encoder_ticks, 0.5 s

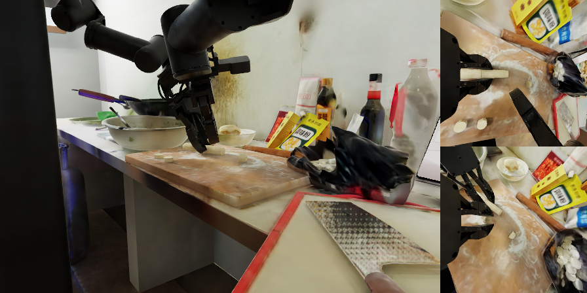R joints -17 -22 83 -102 -95 -29 -66, 266 53 84, 38 18 -91, -50 -79 -37, 21. L joints -2 44 -42 -103 -1 33 -35, 299 142 38, 15 -48 -86, -95 -30 1, 23. Camera -216 -619 208, 59 79 -18, 80 -60 0
1855,1801,2989,883,971,1714,1296,21,2024,2554,1569,880,2039,2418,1652,23

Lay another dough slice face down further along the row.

1908,1793,3223,1040,1477,1696,1307,20,2024,2554,1569,880,2039,2418,1652,21
